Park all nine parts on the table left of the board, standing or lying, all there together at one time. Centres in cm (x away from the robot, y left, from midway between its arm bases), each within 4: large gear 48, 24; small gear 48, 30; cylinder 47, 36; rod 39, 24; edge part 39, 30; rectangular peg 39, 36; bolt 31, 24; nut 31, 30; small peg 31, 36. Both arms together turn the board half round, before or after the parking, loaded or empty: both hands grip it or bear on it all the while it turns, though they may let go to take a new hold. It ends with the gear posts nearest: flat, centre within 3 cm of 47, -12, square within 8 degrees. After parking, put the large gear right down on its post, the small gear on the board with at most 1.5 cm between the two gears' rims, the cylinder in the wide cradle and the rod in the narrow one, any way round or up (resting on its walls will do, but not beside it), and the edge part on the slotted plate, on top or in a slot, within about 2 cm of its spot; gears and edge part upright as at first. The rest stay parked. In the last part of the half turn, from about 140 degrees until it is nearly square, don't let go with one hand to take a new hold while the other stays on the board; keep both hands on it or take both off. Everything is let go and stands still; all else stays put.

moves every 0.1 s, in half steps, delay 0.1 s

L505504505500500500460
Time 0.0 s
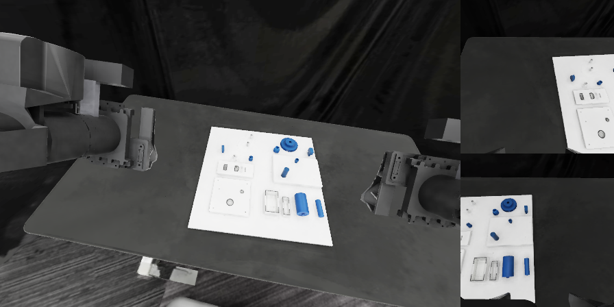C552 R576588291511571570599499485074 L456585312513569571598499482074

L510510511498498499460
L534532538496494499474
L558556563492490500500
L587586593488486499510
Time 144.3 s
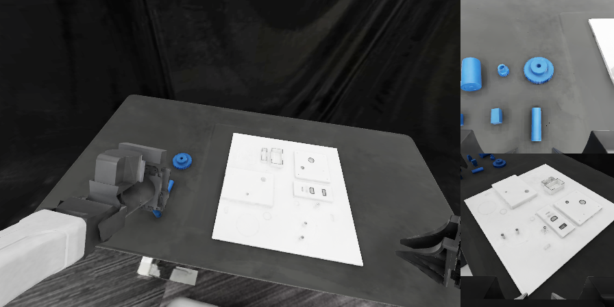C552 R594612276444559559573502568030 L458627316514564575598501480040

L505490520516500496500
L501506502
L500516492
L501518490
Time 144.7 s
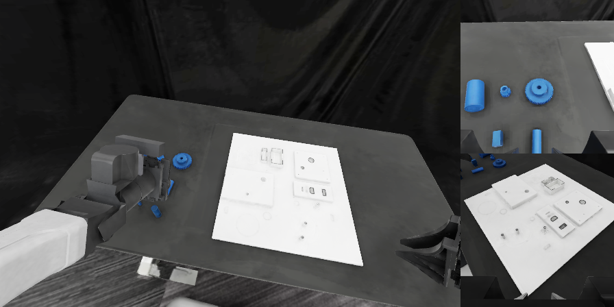C552 R594612276444559559573502568030 L458625318515560579598501481040

L501516490
L500512494
L501506498
L502504499
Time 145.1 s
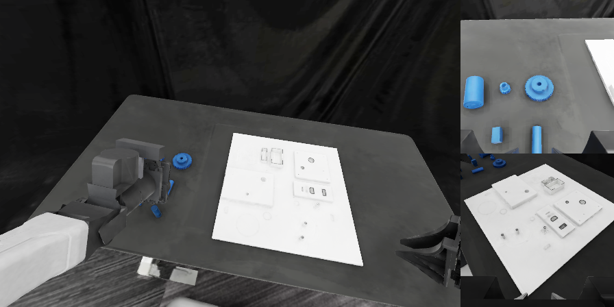C552 R594612276444559559573502568030 L458626318515560578598501481040

L501504498
hold
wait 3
L502504507502500501500
L503508513504500499500
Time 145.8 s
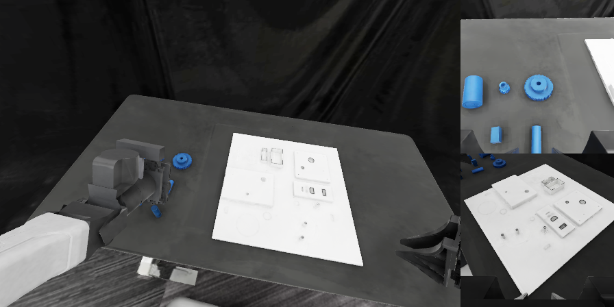C552 R594612276444559559573502568030 L458627318515561578598501480040

L505528522502500501500
L508542527
L508544527
L508532527
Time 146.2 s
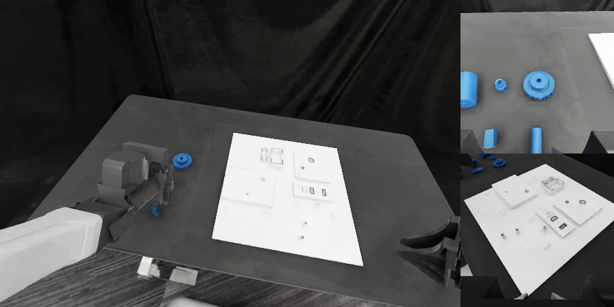C552 R594612276444559559573502568030 L459636320515563576598501480040

L507516522504500499500
L506508518504500499500
L505498514
L503494511
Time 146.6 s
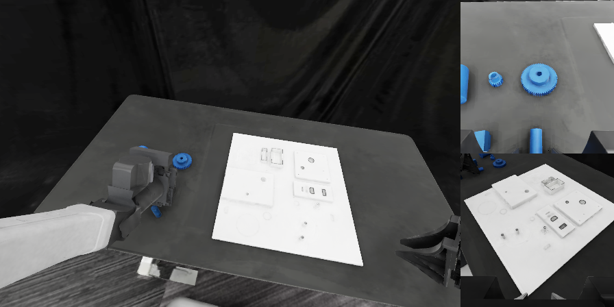C552 R594612276444559559573502568030 L459638321515563576598501480040

L504494509
L502494507
L502494507
L502494507
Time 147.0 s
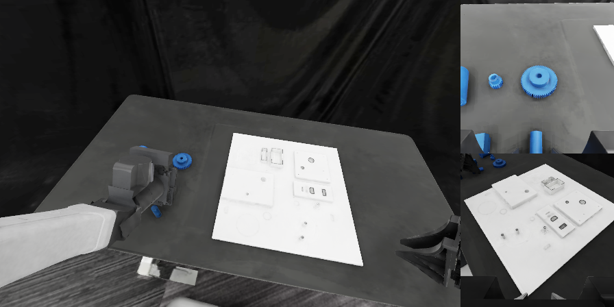C552 R594612276444559559573502568030 L459638321515563577598501480040

L502496507
L502496507
L503494505
L503494505
L503494505
L503494505
L503494505
L501494504
L500494506500500500460
L501496504500500500460
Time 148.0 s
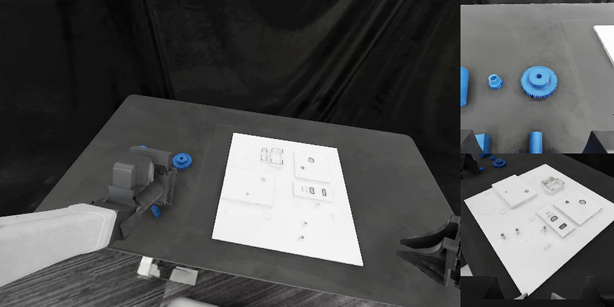C552 R594612276444559559573502568030 L459638322515562577598501480025

L499498502500500500474
L499504496498500501489
L498506493498500501489
L500506494498500501489
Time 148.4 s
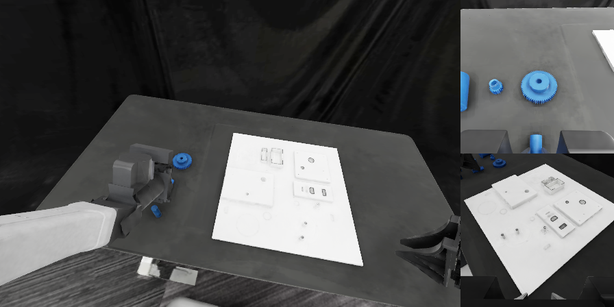C552 R594612276444559559573502568030 L460637323515561578598501480012

L497494489
L496482484
L493448471
L493412463
L516410477
L539432494
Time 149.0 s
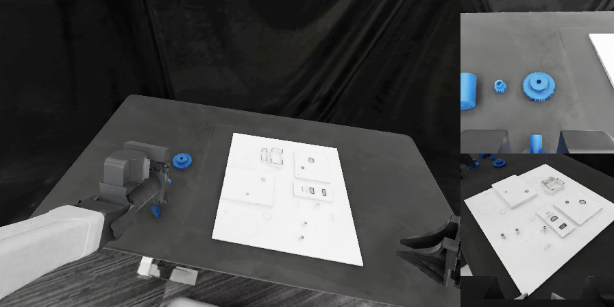C552 R594612276444559559573502568030 L459626320516560579598501480012

L586474520491498502490
L615502534487494503490
L635516552487488503490
L637514560491484502490
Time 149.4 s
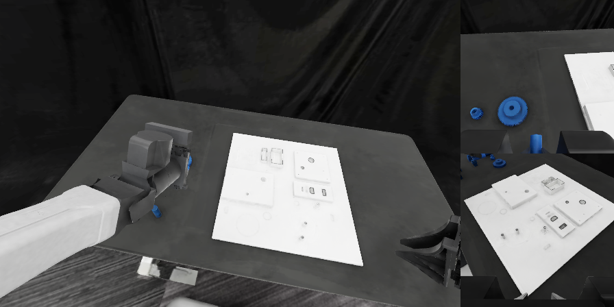C552 R594612276444559559573502568030 L480622327520561577597500475012

L633506568496482501490
L632500573498480501490
L632500572497482503490
L635504568495482505490
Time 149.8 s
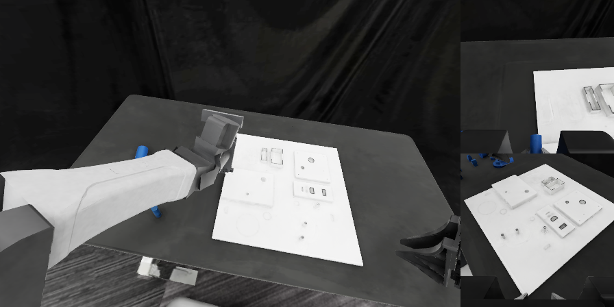C552 R594612276444559559573502568030 L507621341519560578597499477012

L628510562495484505490
L624518557492484506490
L587534537489486510490
L559548521489488512490
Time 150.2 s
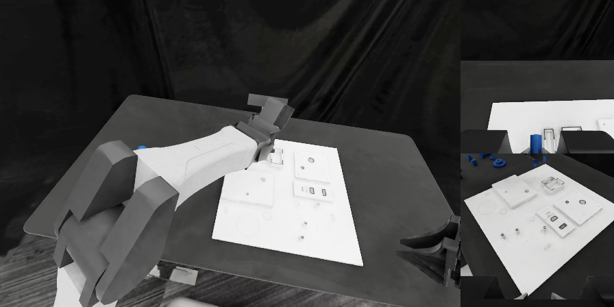C552 R594612276444559559573502568030 L533619355519557580598496480012

L515566500486490513490
L492574492488490513490
L483572487491492512490
L486562490494492509490
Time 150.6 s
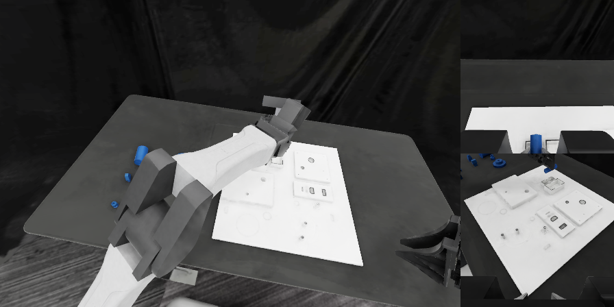C552 R594612276444559559573502568030 L536625356515561578598499482012

L488556491494494507490
L490554491497494505490
L490550491497496505490
L491544494497496503490
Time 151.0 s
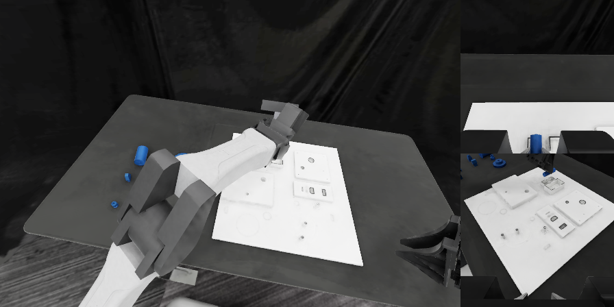C552 R594612276444559559573502568030 L535628355514562577599500483012

L495534497
L497528497
L497530497
L497530497
